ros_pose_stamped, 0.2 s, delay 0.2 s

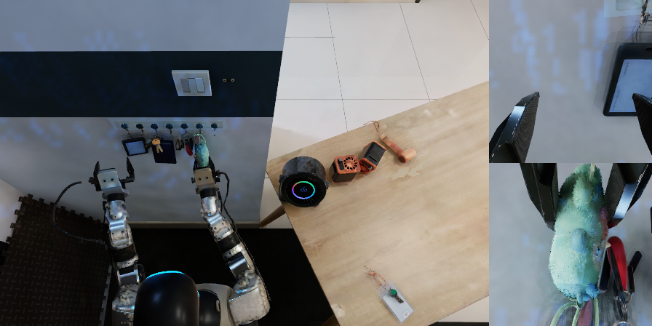R 440 -50 191, 100 7 7, -7 100 0, 34. L 447 216 228, 100 9 5, 9 -99 -12, 80. Camera -56 -124 1121, 45 -5 -89, -13 -99 -1
right_pose: {position: {x: 0.4396, y: -0.0503, z: 0.1913}, orientation: {x: -0.025, y: 0.683, z: 0.024, w: 0.730}}
right_gripper: {position: 0.0337}
left_pose: {position: {x: 0.4465, y: 0.2160, z: 0.2278}, orientation: {x: -0.689, y: 0.011, z: -0.721, w: 0.073}}
left_gripper: {position: 0.0796}

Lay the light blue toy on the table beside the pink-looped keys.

right_pose: {position: {x: 0.4177, y: -0.0496, z: 0.2019}, orientation: {x: -0.029, y: 0.683, z: 0.022, w: 0.730}}
right_gripper: {position: 0.0000}
left_pose: {position: {x: 0.4465, y: 0.2159, z: 0.2278}, orientation: {x: -0.689, y: 0.010, z: -0.721, w: 0.073}}
